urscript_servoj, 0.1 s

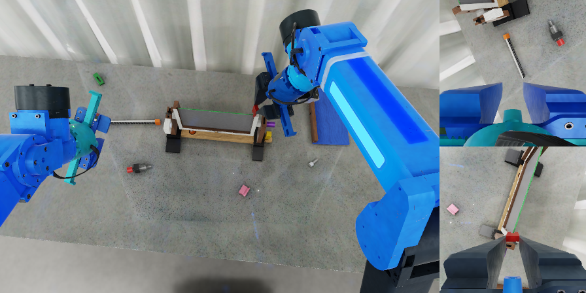R joints 15 126 112 -63 -20 88, 455 -75 214, 12 36 -93, 94 26 22, 17. L joints 1 84 58 -31 0 -69, 370 245 233, 54 0 -84, -79 35 -50, 26. Camera 138 -2 750, 38 2 -92, 4 -100 0
servoj([0.2617, 2.2015, 1.9618, -1.1002, -0.3424, 1.5323]) # right
rq_move(203) # right
servoj([0.0124, 1.4670, 1.0071, -0.5350, 0.0046, -1.1961]) # left
rq_move(176) # left

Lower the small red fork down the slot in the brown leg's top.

servoj([0.2378, 2.3331, 2.1665, -1.2767, -0.2924, 1.7488]) # right
rq_move(246) # right
rq_move(179) # left
